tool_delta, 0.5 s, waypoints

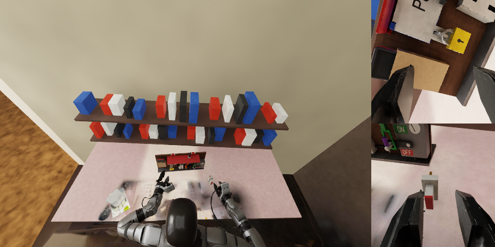R 235 932 357, -29 35 89, 95 3 30, 31. L -105 923 410, 24 9 97, 37 91 -18, 59. Camera 1021, 2 72 70, 100 -3 0

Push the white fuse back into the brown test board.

R485486523493492501501 L500497496493503486501
